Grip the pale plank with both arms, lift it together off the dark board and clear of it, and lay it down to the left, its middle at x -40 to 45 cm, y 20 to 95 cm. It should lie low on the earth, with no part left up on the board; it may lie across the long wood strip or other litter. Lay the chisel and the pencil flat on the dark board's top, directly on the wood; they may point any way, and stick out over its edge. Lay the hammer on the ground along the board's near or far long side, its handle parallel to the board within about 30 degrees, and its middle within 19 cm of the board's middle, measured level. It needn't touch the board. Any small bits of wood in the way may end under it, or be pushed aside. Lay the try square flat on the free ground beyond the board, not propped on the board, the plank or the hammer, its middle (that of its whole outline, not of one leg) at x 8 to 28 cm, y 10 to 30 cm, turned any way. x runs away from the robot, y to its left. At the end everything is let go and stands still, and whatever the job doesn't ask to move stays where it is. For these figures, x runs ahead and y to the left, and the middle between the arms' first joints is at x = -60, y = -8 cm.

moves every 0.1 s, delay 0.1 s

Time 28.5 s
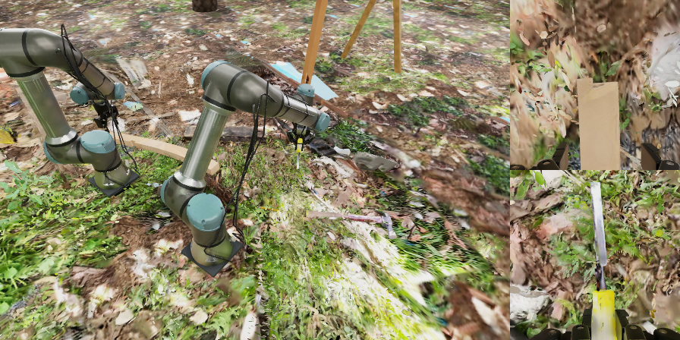C543 R556739552500600500402500519025 L312739593507600501532496595071

R501489501
R501492501
R501494501
R501496501
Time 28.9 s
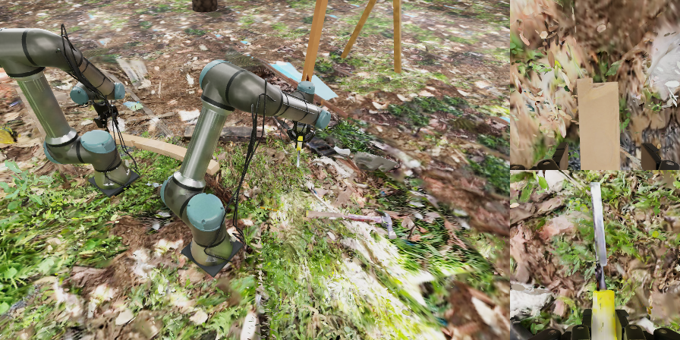C543 R556737552500600500402500519025 L312739593507600501532496595071

R501497501
hold
hold
hold
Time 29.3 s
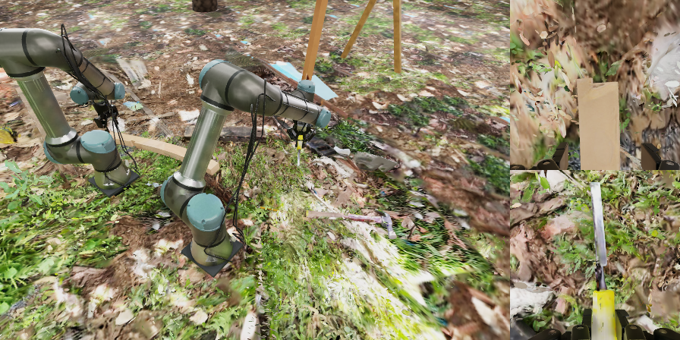C543 R557735552500600500402500519025 L312739593507600501532496595071

R496501503500498500490
R485501513500491500490
R467501528501482499490
R445500544501470499490
R420500559502459498490
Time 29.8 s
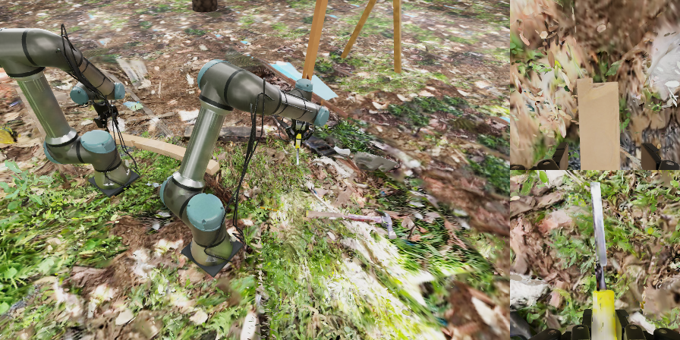C543 R553735555500600500401500512025 L312739593507600501532496595071

R397500571503448497490
R414500557502457498490
R398500560502451497490
R382500561503446497490
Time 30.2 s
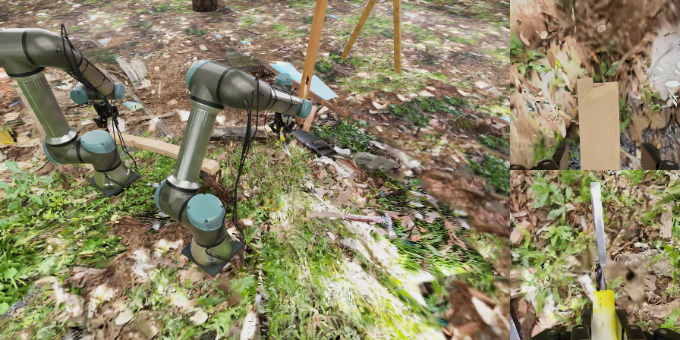C543 R533734570502600503403502476025 L312739593507600501532496595071

R402500548502456497490
R384500549503449497490
R370500547503445496490
R394500536502455497490
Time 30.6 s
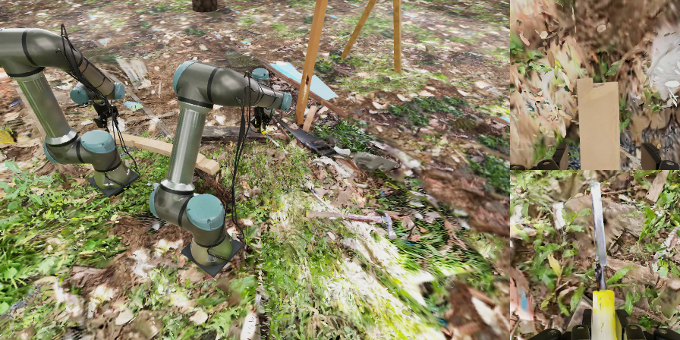C543 R507734583502600506421506439025 L312739593507600501532496595071

R381500534502451497490
R375500528502450496490
R400500520502460497490
R396500517502459497490
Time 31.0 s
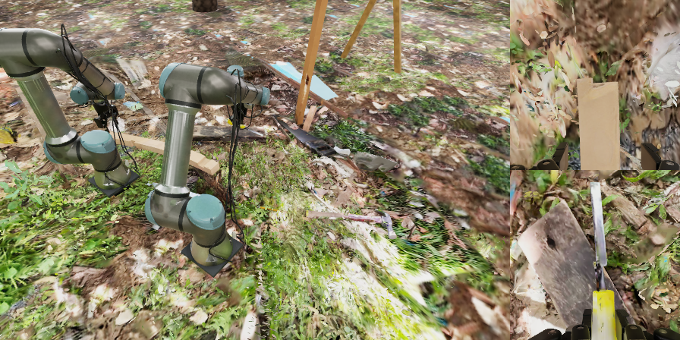C543 R478733591502600509452509413025 L312739593507600501532496595071

R401500512502461497490
R408500509502464497490
R425501506502471498490
R449502503501480499490
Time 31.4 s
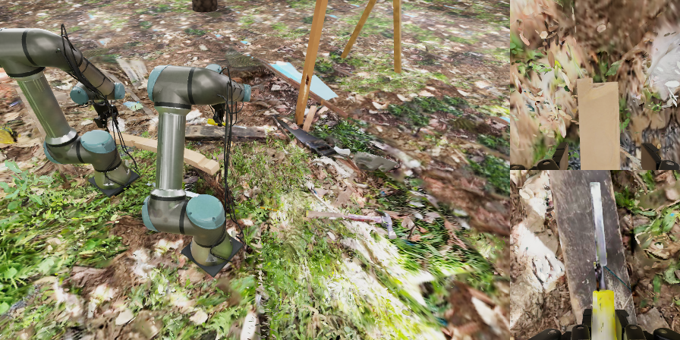C543 R454732594501599512483512402025 L312739593507600501532496595071

R469502501501488499490
R484503500500494500490
R492503500500497500490
R497503500
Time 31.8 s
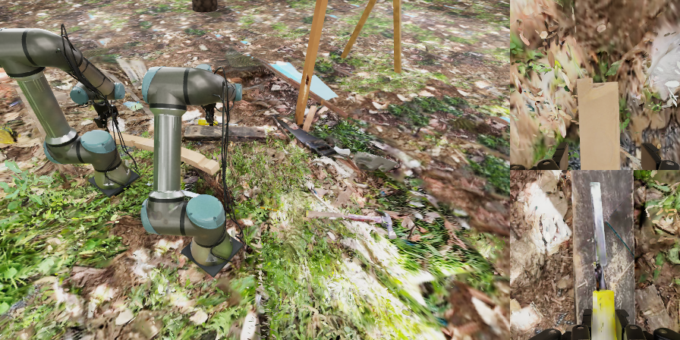C543 R444732595500599513496513401025 L312739593507600501532496595071

R499503500
R500503500
R500502500
hold
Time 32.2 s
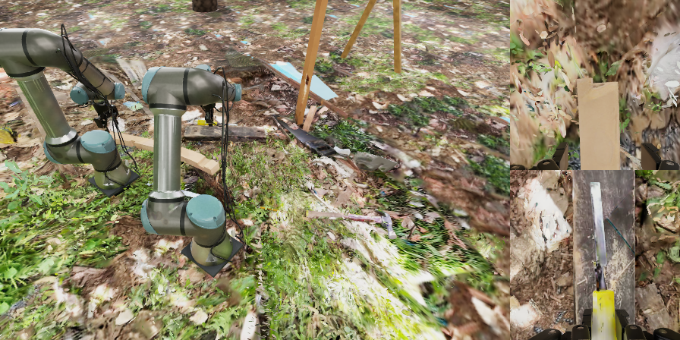C543 R444733595500599513497513401025 L312739593507600501532496595071

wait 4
R500505502
R499509503
R499510503
R499512504
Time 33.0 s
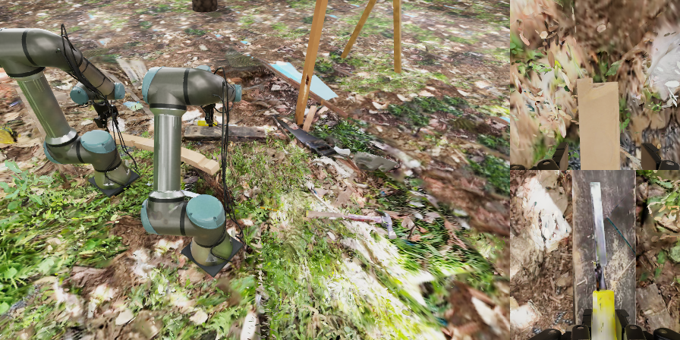C543 R444734595500599513497513401025 L312739593507600501532496595071

R498513504
R498512504
R499512503
R499511502
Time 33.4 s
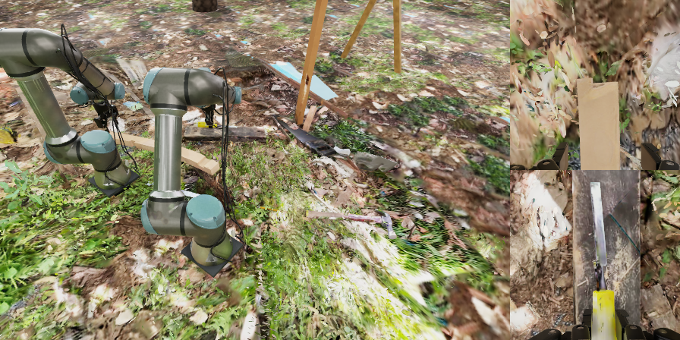C543 R443737596500599513497513401025 L312739593507600501532496595071

R500508501500500500520
R500506501500500500520
R500503500500500500520
R500502500500500500520
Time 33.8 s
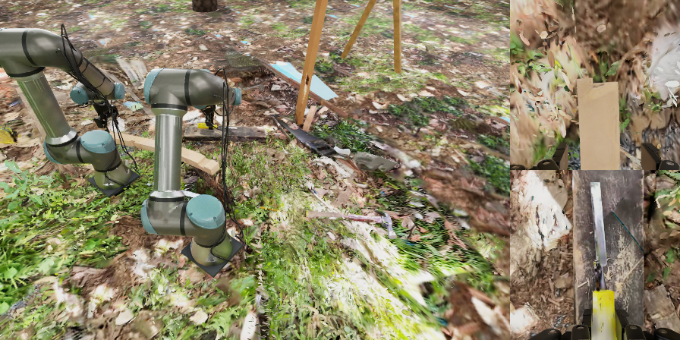C543 R443739596500599513497513401026 L312739593507600501532496595071

R500496500500500500518
R500492499
R500487499
R500482500
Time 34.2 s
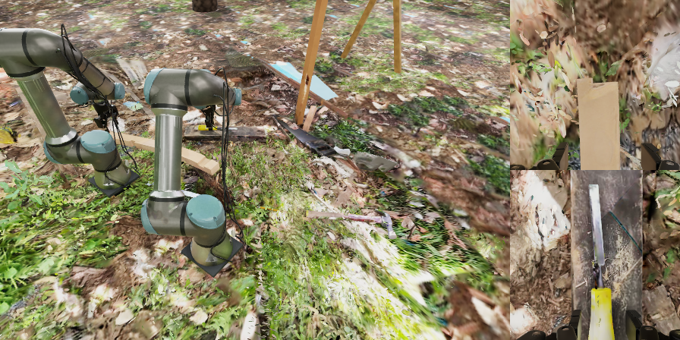C543 R443739596500599513497513401045 L312739593507600501532496595071

R500479501
R500478500
R500483500
R500487500
